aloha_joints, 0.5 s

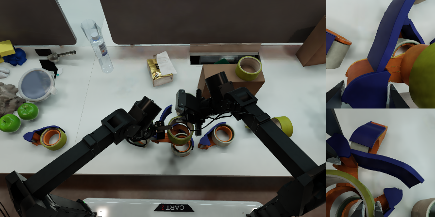R joints 25 98 86 -52 -37 -49, 322 -36 195, 6 71 -70, 100 -10 -1, 11. L joints -42 89 81 -58 -3 -44, 275 61 165, 29 -24 -93, 1 -97 25, 40. Camera -2 5 852, 48 3 -88, 2 -100 -3
[-0.740, 1.555, 1.416, -1.014, -0.059, -0.766, 0.47, 0.437, 1.719, 1.506, -0.903, -0.651, -0.863, 0.13]

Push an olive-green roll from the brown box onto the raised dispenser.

[-0.740, 1.555, 1.416, -1.014, -0.059, -0.766, 0.00, 0.434, 1.723, 1.458, -0.854, -0.646, -0.865, 0.00]
